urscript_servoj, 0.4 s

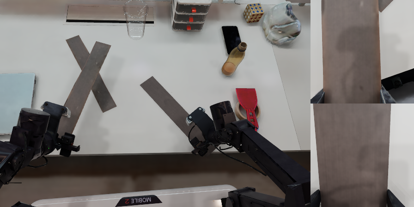R joints 10 76 34 -32 -7 -25, 235 -236 13, 23 17 -96, 59 -81 0, 65. L joints -21 54 44 -48 0 -1, 233 216 132, 45 -17 -87, -35 -94 0, 57. Camera -3 10 859, 41 -10 -91, -8 -99 7
servoj([0.1721, 1.3261, 0.6002, -0.5597, -0.1168, -0.4314]) # right
rq_move(63) # right
servoj([-0.3659, 0.9509, 0.7761, -0.8437, -0.0072, -0.0149]) # left
rq_move(88) # left

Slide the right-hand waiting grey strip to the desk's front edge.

servoj([0.0995, 1.3593, 0.6337, -0.6615, -0.2089, -0.9371]) # right
rq_move(70) # right
rq_move(126) # left
